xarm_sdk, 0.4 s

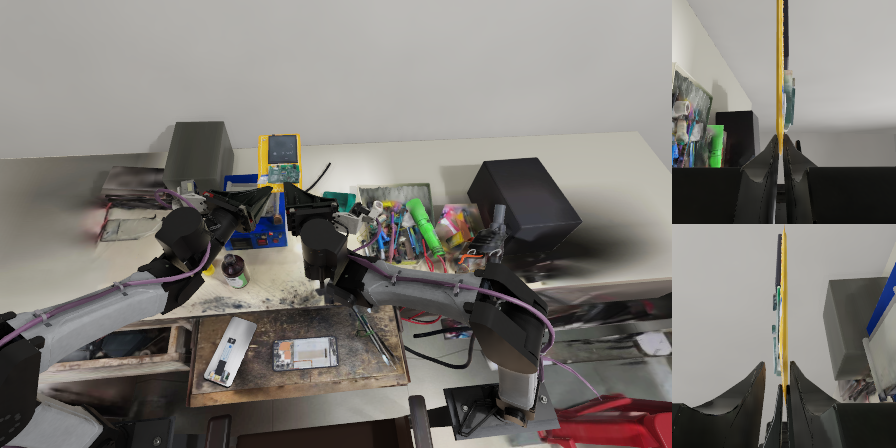R 412 22 259, 100 7 -1, -2 4 -100, 18. L 416 76 255, 88 -47 -3, 2 -1 100, 3. Camera -19 -11 814, 52 -8 -85, -9 -100 3
right.set_servo_cartesian([412.3, 22.3, 259.2, -90.8, 2.1, -86.0])
right.set_gripper_position(173)
left.set_servo_cartesian([415.6, 76.1, 255.1, 91.5, 0.1, 61.7])
left.set_gripper_position(29)

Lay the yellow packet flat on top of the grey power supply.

right.set_servo_cartesian([405.3, 21.3, 256.4, -90.9, 1.2, -86.0])
right.set_gripper_position(269)
left.set_gripper_position(0)
